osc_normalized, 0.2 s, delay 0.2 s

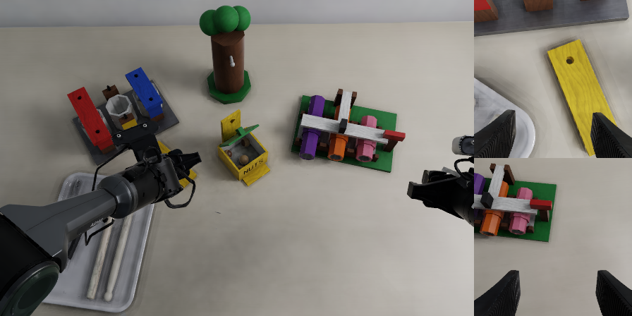R 248 -331 220, 63 -6 -78, -11 -99 -2, 58. L 332 159 62, 43 18 -89, 39 -92 0, 58. Camera -2 1 856, 41 0 -91, 0 -100 0

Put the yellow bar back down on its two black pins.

[0.000, 0.000, 0.000, 0.000, 0.000, 0.000, -0.22, 0.032, -0.043, -0.006, -0.014, 0.018, 0.126, -0.22]
